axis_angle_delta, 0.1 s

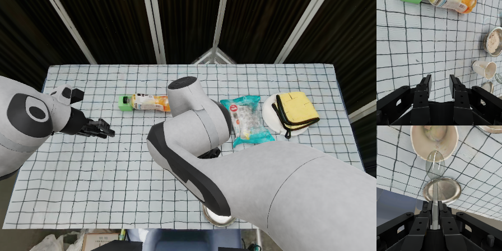R 350 -69 164, -45 -23 -86, 46 -89 -1, 8. L 449 260 192, 4 -47 -88, 6 -88 47, 30. Camera 239 -20 851, 36 2 -93, 6 -100 1

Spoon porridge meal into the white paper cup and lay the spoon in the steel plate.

right position: -1.2 -1.2 -0.8; rotation: 0.48 -0.84 0.27 9.2; gripper: 0.0
left position: 0.0 0.0 0.0; rotation: -0.12 -0.87 0.47 0.1; gripper: 3.0
